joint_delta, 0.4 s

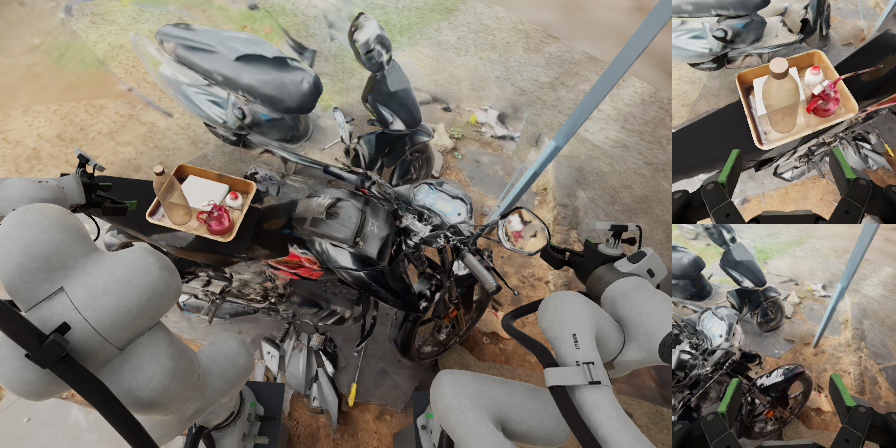R joints -9 -70 -37 -173 -4 159 -38, 354 -495 1199, 85 0 -53, 3 -100 4, 91. L joints 44 -6 5 -127 -51 122 110, 463 613 1131, 61 -31 -73, -51 -86 -6, 91. Camera -120 23 1950, 54 2 -84, 6 -100 2

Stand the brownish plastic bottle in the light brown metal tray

done
